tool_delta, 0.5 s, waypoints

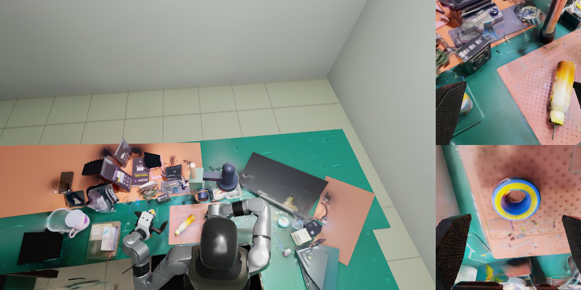R 11 1145 296, 2 100 8, -100 1 7, 67. L -240 1033 271, 38 58 72, 90 -4 -44, 82. Camera 1199, 2 85 53, 100 -2 0

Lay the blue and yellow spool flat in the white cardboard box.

R502500536500500500499 L500500500
